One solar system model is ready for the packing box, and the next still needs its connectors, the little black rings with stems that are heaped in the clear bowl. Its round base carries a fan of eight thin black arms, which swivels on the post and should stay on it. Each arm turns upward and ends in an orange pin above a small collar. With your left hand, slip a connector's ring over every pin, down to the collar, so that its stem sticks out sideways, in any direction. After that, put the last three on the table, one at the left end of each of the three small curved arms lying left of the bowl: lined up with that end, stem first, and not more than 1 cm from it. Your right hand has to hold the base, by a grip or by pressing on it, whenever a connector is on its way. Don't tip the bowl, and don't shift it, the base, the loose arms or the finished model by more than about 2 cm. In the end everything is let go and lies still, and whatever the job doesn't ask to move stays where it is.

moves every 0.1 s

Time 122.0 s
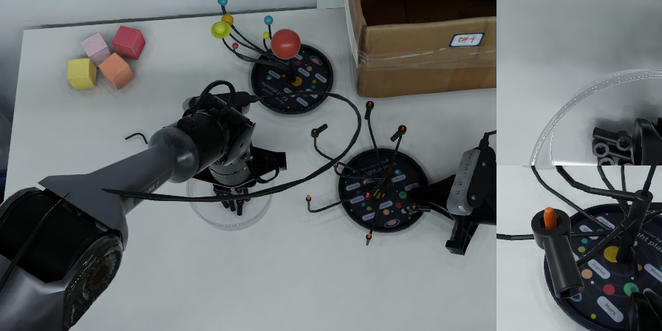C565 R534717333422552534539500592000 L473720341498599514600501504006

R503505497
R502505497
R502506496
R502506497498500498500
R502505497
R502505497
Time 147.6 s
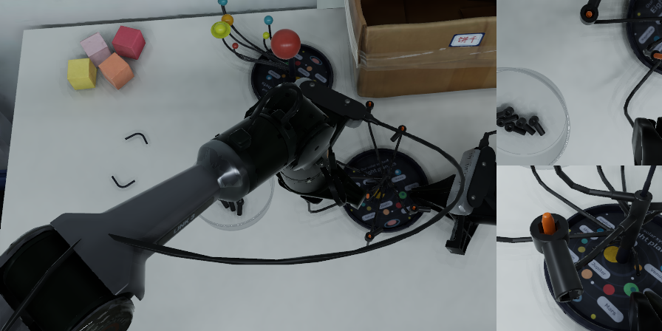C565 R534717333422552534539500592000 L500696328507599512584501445005

R502505497
R502505497
R502505496
R502505497 L500496501
R502505497 L500494501
R502505497 L500493501
R503506497 L500491501
R503505497 L500491500
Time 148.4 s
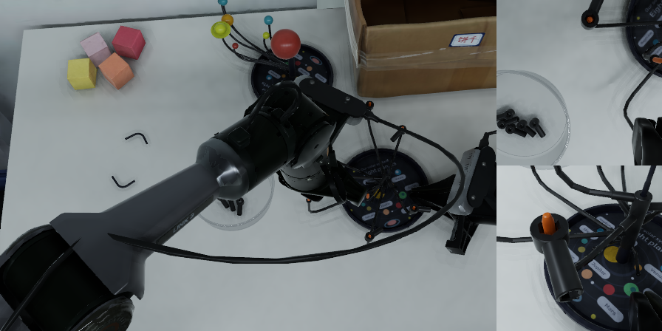C565 R534717333422552534539500592000 L500695329508599513584500445005

R502505497 L500492500
R502505497 L500498500
R502506496 L500504500
R502505497 L500504499
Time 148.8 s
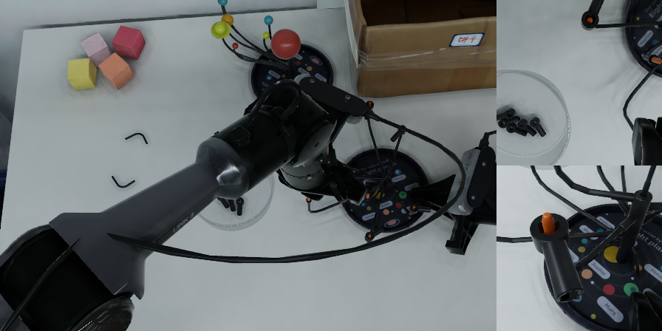C565 R534717333422552534539500592000 L500695328508599513584500445005

R502505497 L499503499
R502506497
R503505497
R503505497
R502506497
R502506496
R502506496
R502505497 L501502500
R502505497 L501503500
R503506497 L501504500
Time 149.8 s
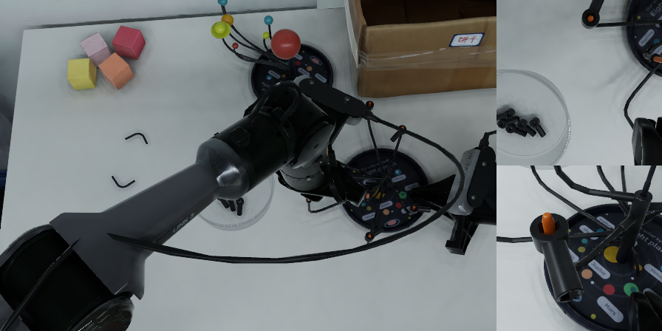C565 R534717333422552534539500592000 L500696328508599513584500445005

R503506497 L500506500
R502505497 L500508499
R502505496 L500509499
R502506497 L500508500
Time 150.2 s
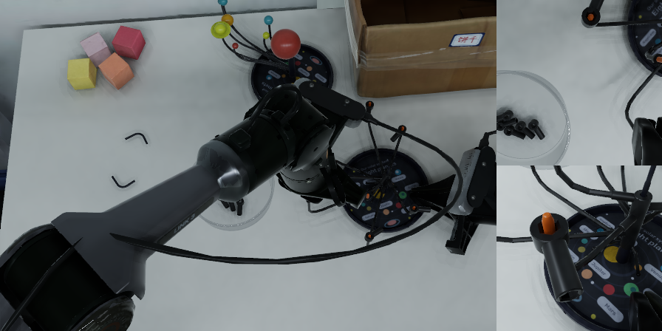C565 R534717333422552534539500592000 L500697328508599513584500445005

R502506497 L500508500
R502505497 L500507500
R502505497 L500506500
R502505497 L500505500
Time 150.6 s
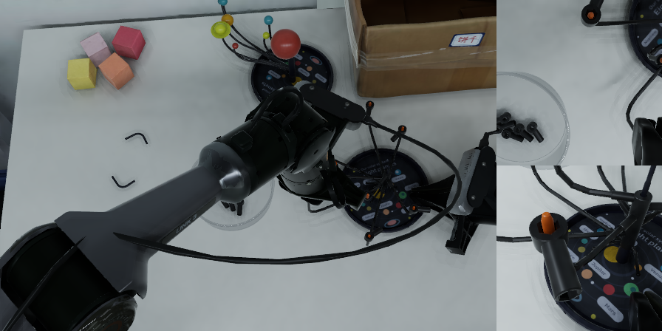C565 R534717333422552534539500592000 L500698328508599513584500445005

R503506497 L500503500
R503506497 L500503500
R502505497 L500503500
R502505496 L500502500
R502505496
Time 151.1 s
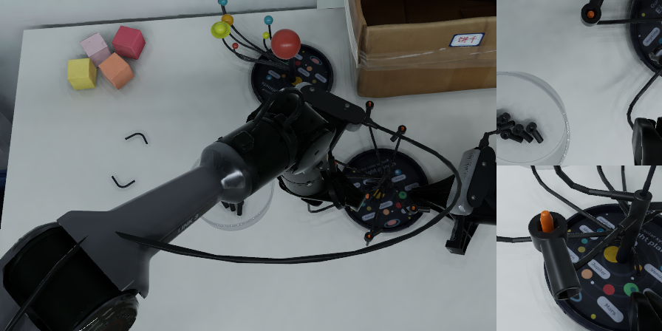C565 R534717333422552534539500592000 L500699328508599512584500445005

R502505497
R502505497
R502505497 L500500500500500500514
R502506497 L500500500500500500508
R503506497 L500493500
R503505497 L500486500
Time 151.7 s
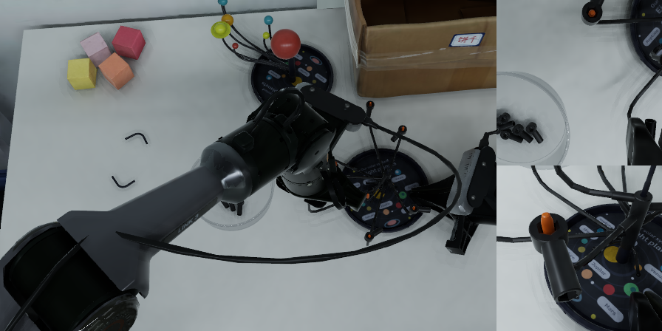C565 R534717333422552534539500592000 L500699329508599512584500445014

R502505497 L491480501502497500500
R502505496 L481476502504495499500
R502506496 L463482504507490498515
R502505497 L448490507510485498515
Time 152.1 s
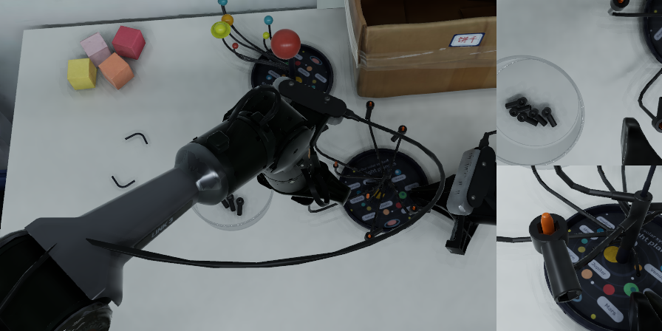C565 R534717333422552534539500592000 L493695329508598516587501451024

R502505497 L441502511514482496508
R502506496 L440510513516481495500
R502505497 L449518512513484495500
R502505497 L459524511510487495500
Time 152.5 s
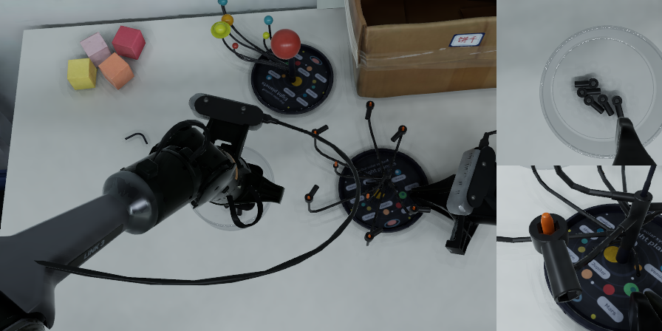C565 R534717333422552534539500592000 L473701332506595530595503470028

R503506497 L474525509506491496500
R503505497 L484524507504494497500
R502505497 L493518505502497498500
R502506496 L497515502
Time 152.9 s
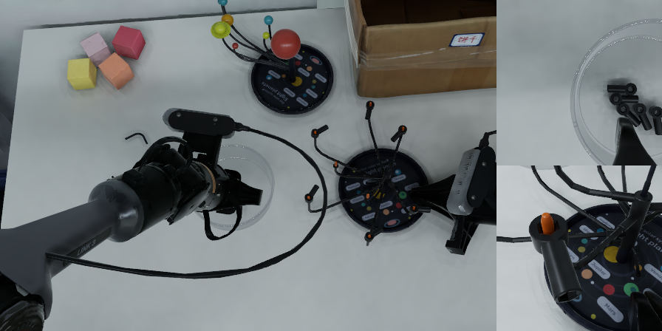C565 R534717333422552534539500592000 L468708334507594534597501477028

R502505496 L499509501
R502505497 L499504500
R502505497
R502505497
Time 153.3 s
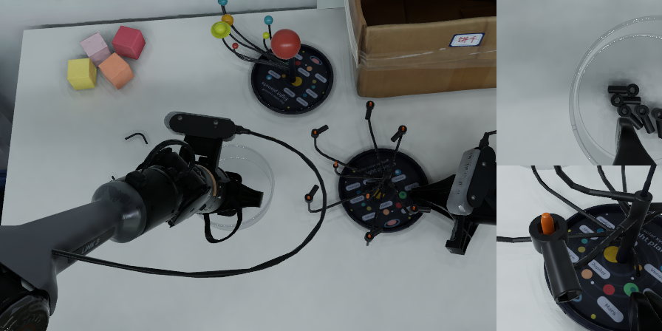C565 R534717333422552534539500592000 L468710334508594534597500477028

R503506496
R503505497
R502505497
R502505496
R502505496
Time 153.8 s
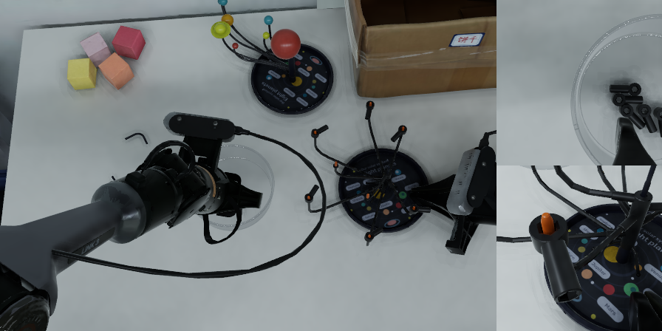C565 R534717333422552534539500592000 L468710334507594534597501477028

R502505497
R502506496 L500501505
R502506496 L500502509
R502505497 L501504513
R502505497 L502504516
R502505497 L503505515
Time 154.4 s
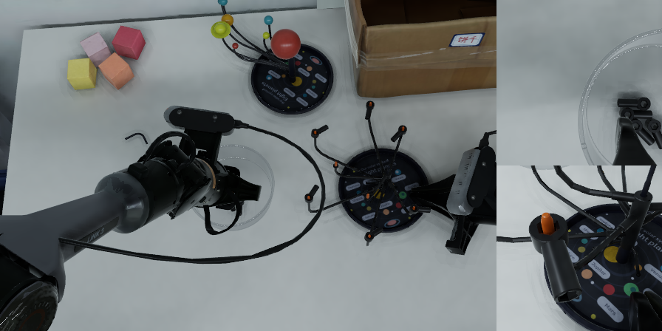C565 R534717333422552534539500592000 L467712337506594534597502477028

R502505497 L503505513
R503506497 L503506510
R503506497 L503506508
R502505497 L503508506
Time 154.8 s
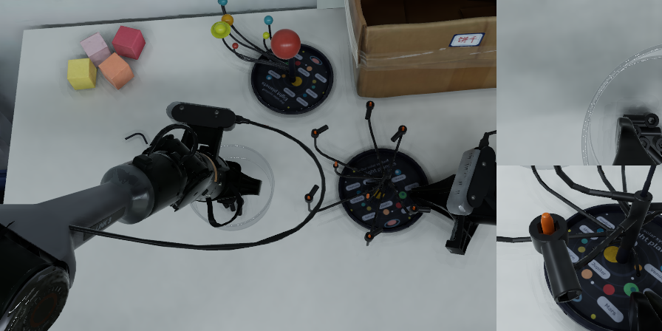C565 R534717333422552534539500592000 L467714340506594534597502477028

R502505496 L503511504
R502506496 L503507504
R502506497 L503503503
R502505496 L502500502
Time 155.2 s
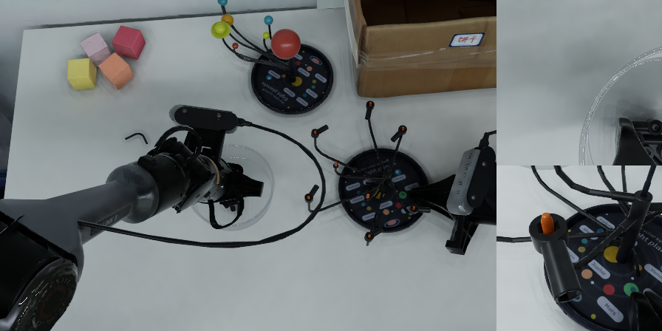C565 R534717333422552534539500592000 L467717340507594534597501477028

R502505496 L502499502
R502505497 L501499502
R502505497 L501499502
R502506497 L502499502
R503506497 L502499502
R503505497
R502505497
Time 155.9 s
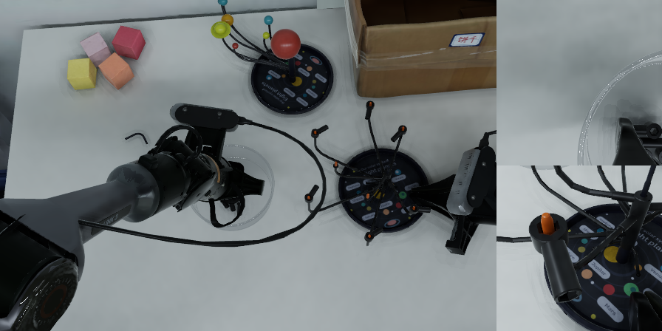C565 R534717333422552534539500592000 L468717341507594534597501477028

R502505496
R502506496
R502506497 L500503499
R502505497 L500506499499501501500
R502505497 L500507499
R502505497 L499507500
R502505497 L500504500
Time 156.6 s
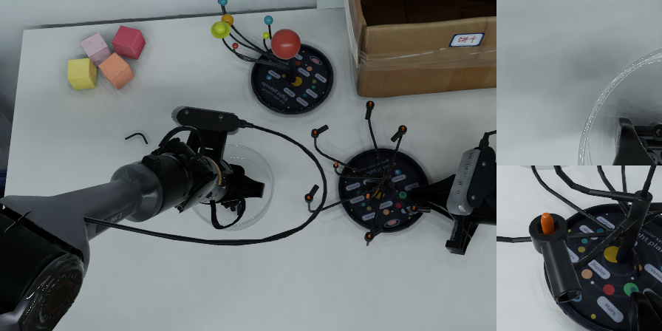C565 R534717333422552534539500592000 L468719340507594533597501477028

R503506497
R503506497
R502505497
R502505497
R502506496
R502505497
R502505497
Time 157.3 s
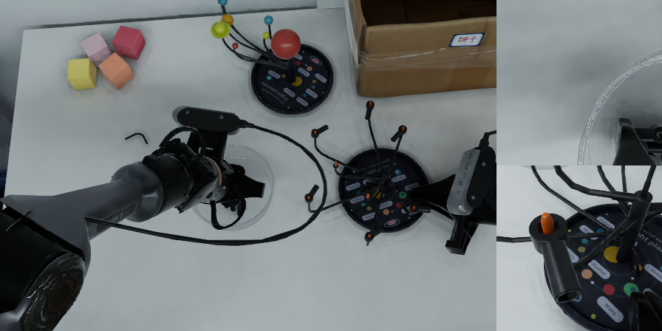C565 R534717333422552534539500592000 L468719341507594534597501477028

R502506497 L500500500500500500472
R503505497 L500500500500500500472
R503505497 L500500500500500500477
R502505497 L500500500500500500477
R502505496 L500500500500500500477
R502505496
R502505497
R502505496
R502505497
R502505497
R502506497
R503505497
R503505497
R502505497 L500492500
R502505496 L499485500
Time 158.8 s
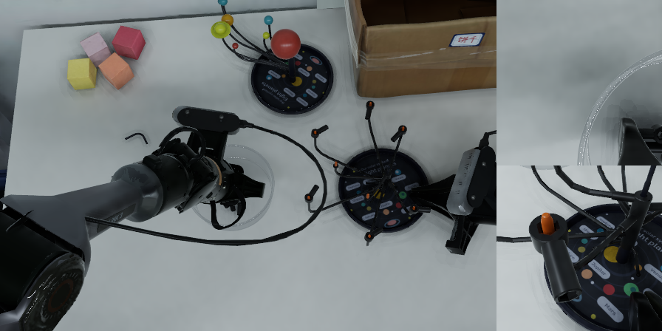C565 R534717333422552534539500592000 L468719341507594534597501477024

R502506496 L501470499501502500490
R502505497 L504456500503505499490
R502505497 L518445500504513500490
R503506497 L530441499504520501490
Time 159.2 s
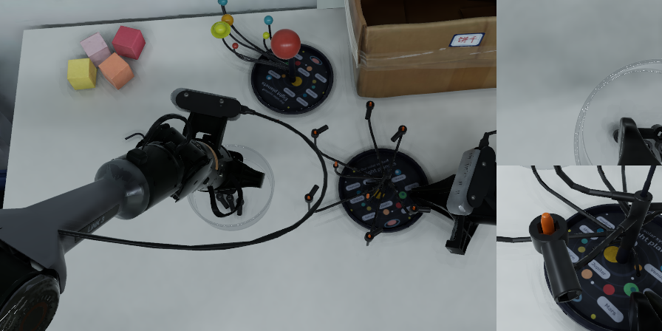C565 R534717333422552534539500592000 L470706342510593536595502468024

R503506497 L549447496502530502490
R502505497 L562454493499536502490
R502505496 L566468492497537502490
R502506496 L565480490496535501490
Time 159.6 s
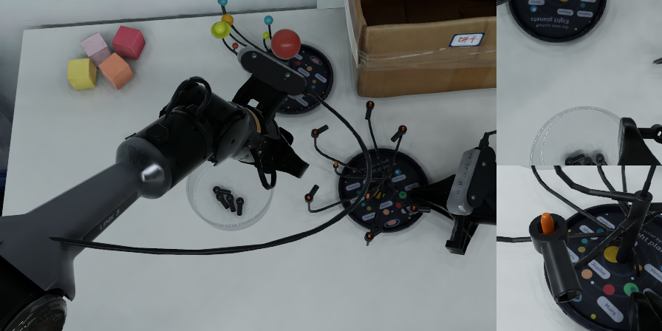C565 R534717333422552534539500592000 L490692342522592532576504435024

R502506497 L554495489496529501490
R502505496 L545502490496523501490
R502505497 L531505492496515501490
R502506497 L521506493497510501490
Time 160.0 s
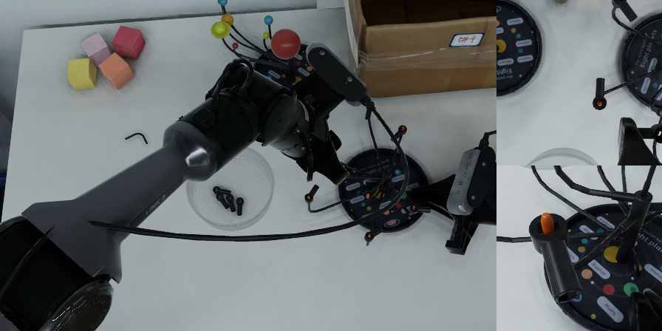C565 R534717333422552534539500592000 L503692341528593523560503420024

R502506497 L512503494497506500490
R503505497 L507501494498503500490
R503505497 L504499495
R502506496 L503498495
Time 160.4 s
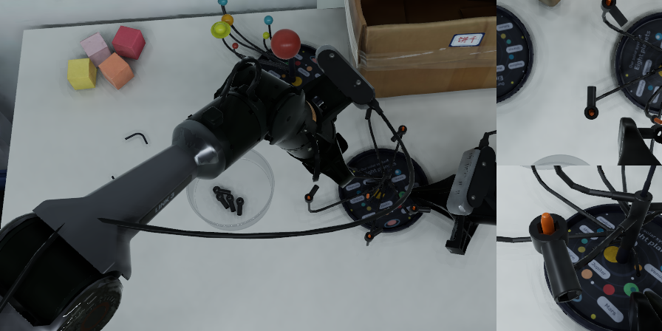C565 R534717333422552534539500592000 L505693340528594521557502418024

R502506496 L503498495
R502505496 L503498495
R502505497 L503498496
R502505497 L502499497
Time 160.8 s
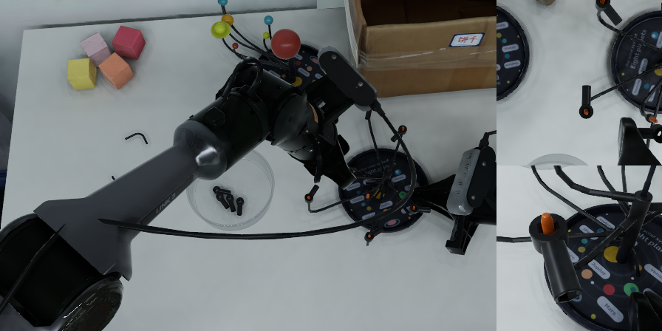C565 R534717333422552534539500592000 L505693339528594520556501417024

R502505496 L501499499
R502506497
R502506497
R503505497 L501499500
R503505497 L502500501
R502505497 L503500501
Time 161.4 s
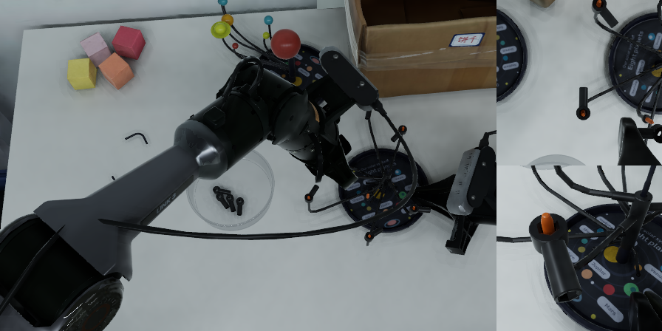C565 R534717333422552534539500592000 L506693339528594520556501417024

R502505496 L503501501
R502505496 L502502500
R502505497 L501503500
R502506497 L500508500
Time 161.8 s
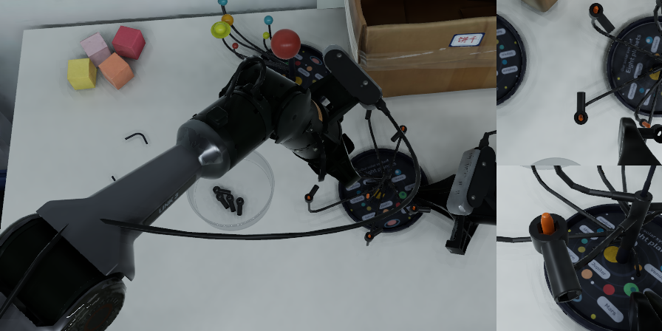C565 R534717333422552534539500592000 L507692339529594520556501417024

R502505497 L500513500
R503505497 L500512500
R503505497 L500509501
R502505497 L500506501
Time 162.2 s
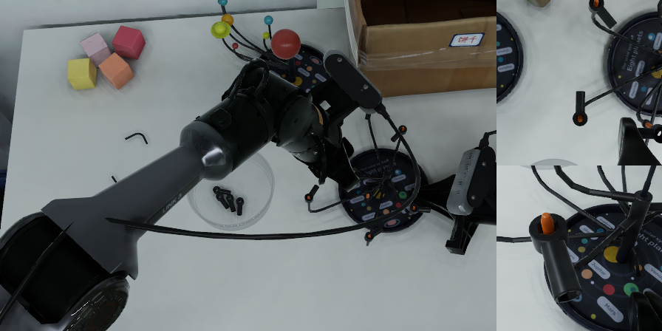C565 R534717333422552534539500592000 L507695339528594519556501417024

R502505496 L500504501
R502505496 L500504501
R502505497 L500504501
R502505497 L500503501
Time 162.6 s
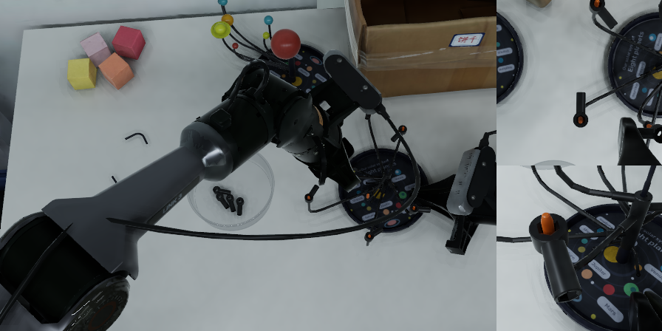C565 R534717333422552534539500592000 L507695339528594520556501417024

R502506496 L500502500
R502505497
R502505497
R503505497
R503506497
R502505497 L499501500
R502505496 L499502500
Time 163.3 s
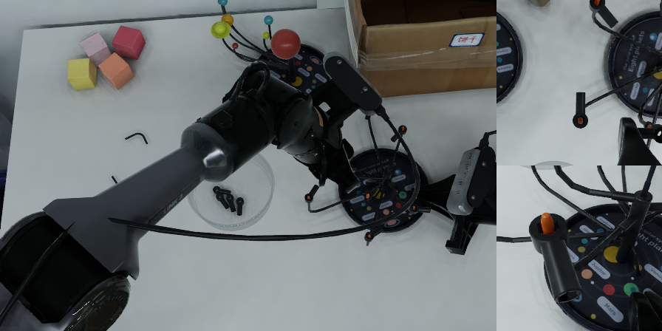C565 R534717333422552534539500592000 L507696339528594520556501417024

R502506496 L499504501
R502506497 L500504501
R502505497 L500505501
R503505497 L500506500
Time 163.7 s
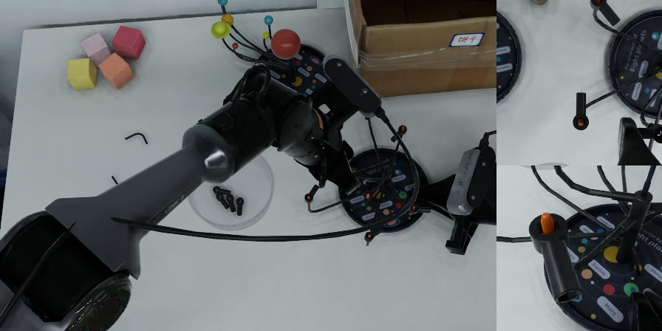C565 R534717333422552534539500592000 L507697339528594520556501417024

R503505497 L500506500
R502506497 L500506500
R502506496 L500505500
R502505496 L500503500
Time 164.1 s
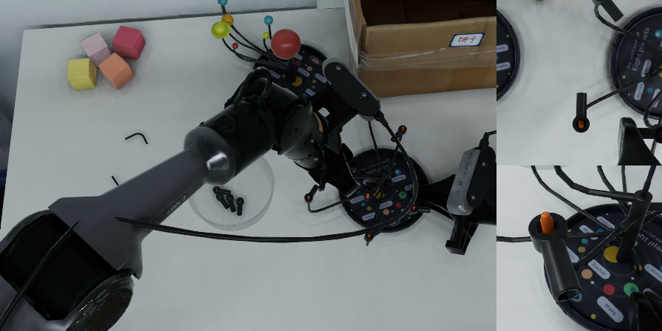C565 R534717333422552534539500592000 L507699339528594520556501417024

R502505497
R502506497
R502505497
R502505497
R503506497
R503506497
R502505497
R502505496
R502506496 L500501501500500500514
R502506496 L500500501500500500511
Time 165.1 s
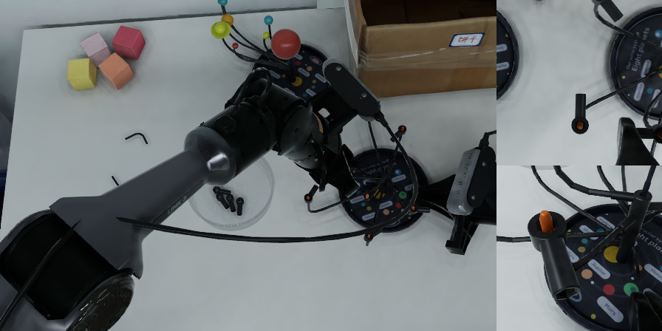C565 R534717333422552534539500592000 L507699339528594520556501417026

R502506496 L500492500500500500508
R502506496 L499484500
R502505497 L488479498500503501500
R502505497 L476475495501506502500
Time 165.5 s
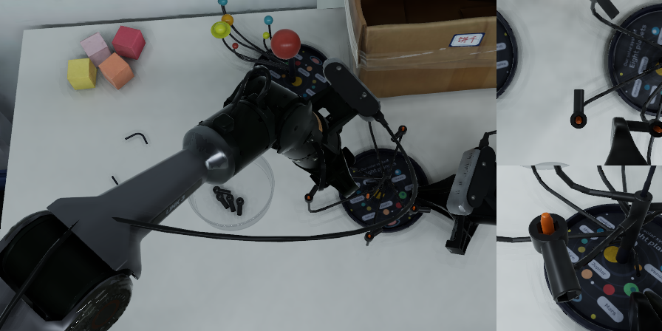C565 R534717333422552534539500592000 L506698338528594519555501417034

R502506496 L457481491502514504494
R502506497 L441490488502520506494
R502505497 L432503486502528506500
R503505497 L430511485502532506500
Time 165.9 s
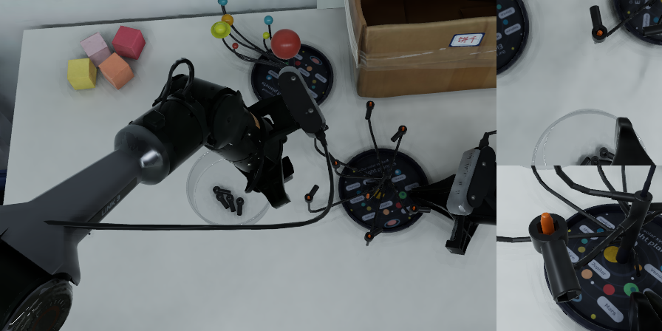C565 R534717333422552534539500592000 L486696335526596513533503406029

R503506497 L439519487501531504500
R502505497 L449524489500527502500
R502505497 L465526493499521501500
R502505496 L478527495498516500500
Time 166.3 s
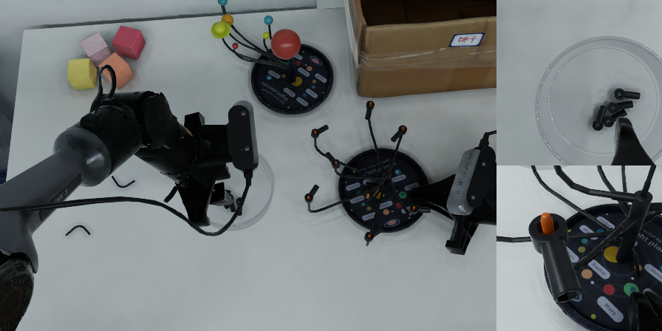C565 R534717333422552534539500592000 L470703332527596504506503400029

R502505497 L489523497497510500500
R502505497 L494519498497507501500
R502505497 L497510499498503500500
R503506497 L499504500
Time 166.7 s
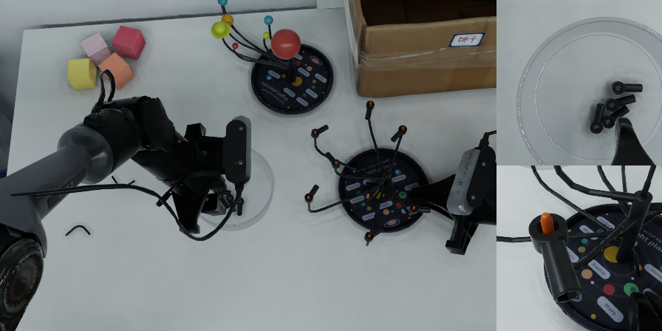C565 R534717333422552534539500592000 L468710331527596499496500400029

R503505497
R502505497
R502505497
R502505496
R502505497
R502505497
R503505497
R503505497
R502505497
R502505496
R502505496
R502505497
R502505497 L503502500
R502505497 L507503500
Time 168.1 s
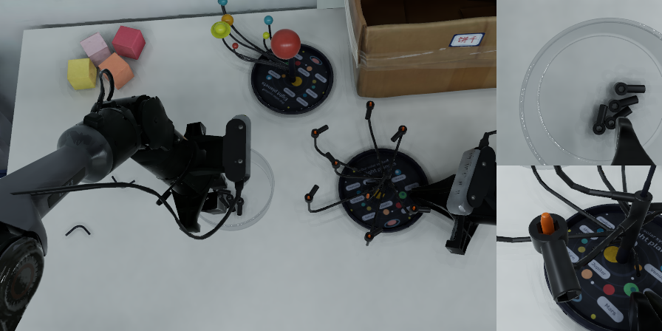C565 R534717333422552534539500592000 L468710331527596499496500400029

R503505497 L511505501
R503505497 L514506501
R502505497 L514507501
R502506496 L513507501
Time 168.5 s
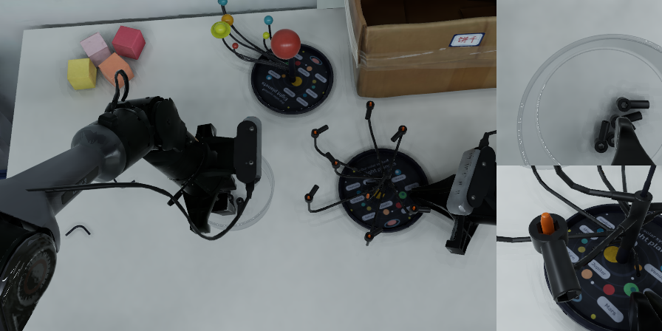C565 R534717333422552534539500592000 L471712331527596498496499400029

R502505496 L510508500
R502505496 L508508500
R502506496 L506511500500500500500
R502506497 L504513500
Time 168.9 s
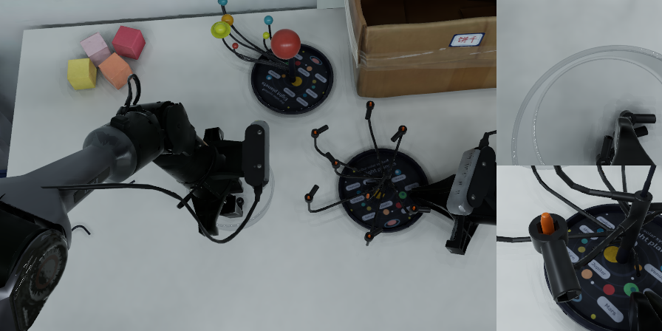C565 R534717333422552534539500592000 L473715332527596498496499400029

R502505497 L503509500
R502505497 L503504500
R503506497 L502501499
R503506497 L502500499
R502505497 L502500499
R502505496 L502500499
R502506496 L502500499
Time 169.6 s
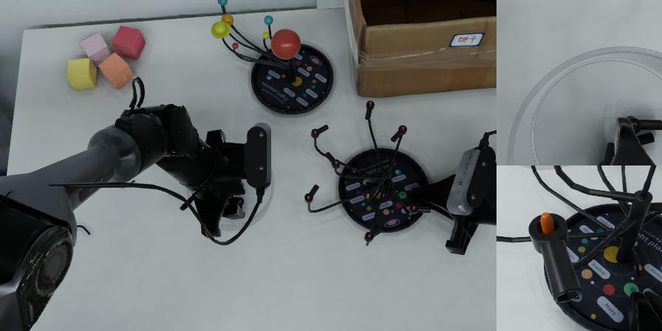C565 R534717333422552534539500592000 L473717332527596498496499400029

R502506497
R502505497
R503505497
R503505497
R502506497 L500503500
R502506496 L500506501
R502505497 L500507501
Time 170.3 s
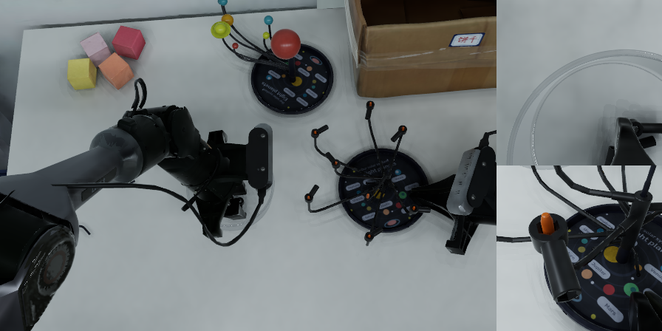C565 R534717333422552534539500592000 L474717332527596498496499400029

R502505497 L500507500
R502506496 L500504500
R502505497 L500502500
R503505497
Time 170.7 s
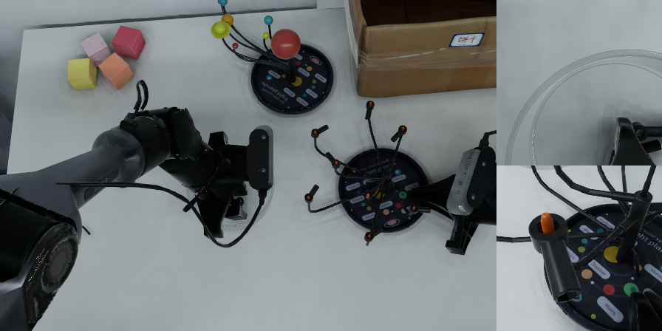C565 R534717333422552534539500592000 L474719332527596499496500400029

R503506497 L499502499
R502505497
R502505496
R502506496
R502505497
R502505496 L499500499500500500472
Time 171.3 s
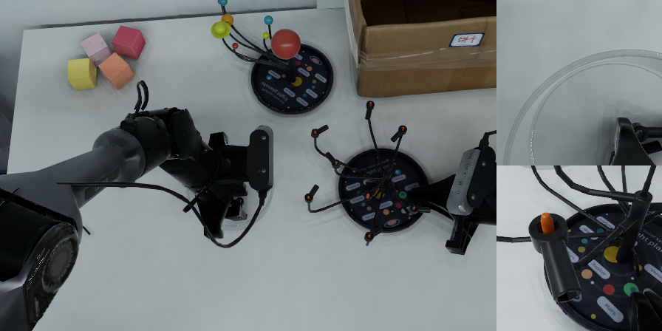C565 R534717333422552534539500592000 L474719332527596498496500400029

R502506496 L499500499500500500472
R502505497 L500500500500500500477
R502505497 L500500500500500500477
R503505497 L500500500500500500477
R503505497
R502506497
R502505496
R502505496
R502506497
R502505497
R502505497
R502505497
R503505497 L500493500
R503506497 L500486499
R502506497 L501473499501499500490
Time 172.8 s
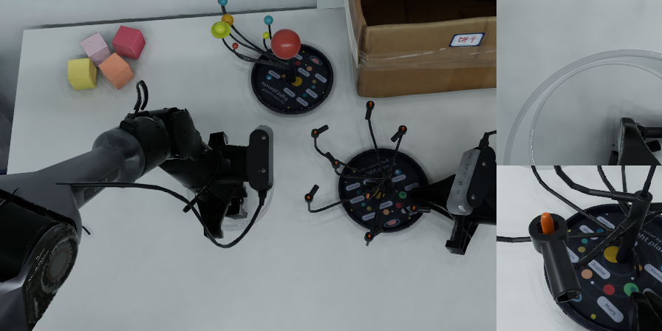C565 R534717333422552534539500592000 L474718332527596499496500400024

R502505496 L502461500503498499490
R502505496 L511449498504498498490
R502506497 L521443496504498498490
R502505497 L537445493502498498490
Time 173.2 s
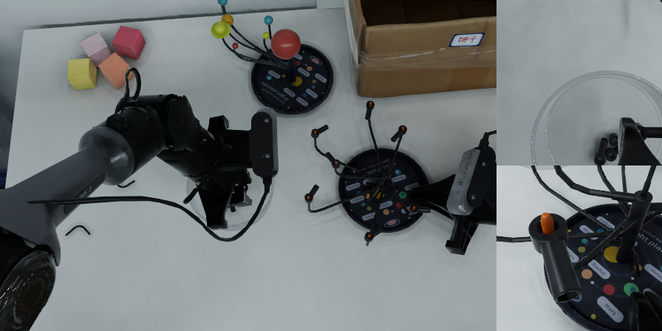C565 R534717333422552534539500592000 L478704332530595503499503400024

R503505497 L547448492
R503506497 L556459490
R502506497 L560467488498500501490
R502505496 L558480489
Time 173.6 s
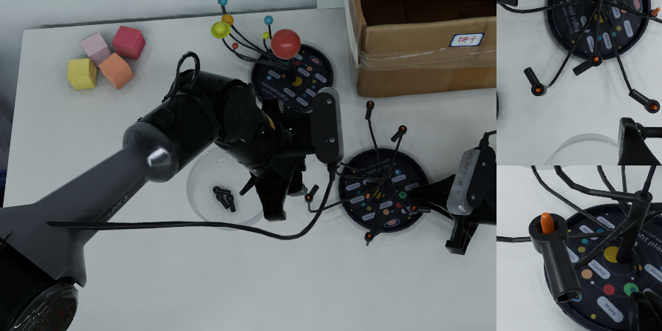C565 R534717333422552534539500592000 L498691328531595504499504400024

R502505496 L554491489497500503490
R502506497 L543500491497500503490
R502506496 L535504493498500503490
R502505497 L521506496498500503490
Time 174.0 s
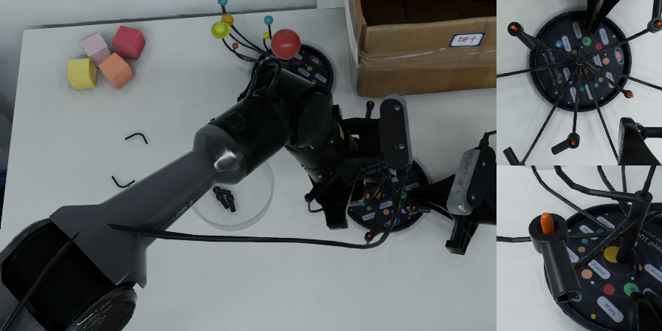C565 R534717333422552534539500592000 L513692325529596500498501400024

R502505497 L512507498
R503506497 L504503500
R503505497
R502505497 L500497501
